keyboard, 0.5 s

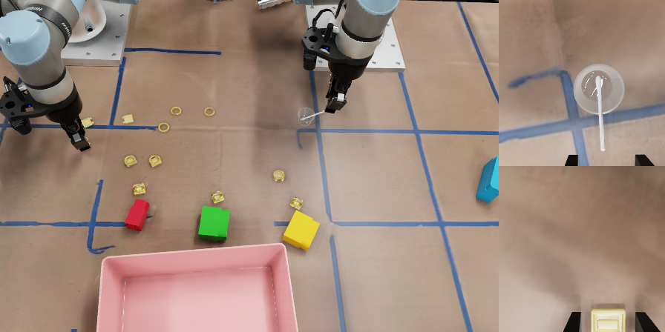R -331 788 500, 1 100 0, -48 1 88, 36. L 226 720 578, -3 100 0, 16 0 99, 36. Camera 804, 5 87 49, 100 -6 0

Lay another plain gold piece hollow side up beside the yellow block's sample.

R> x6
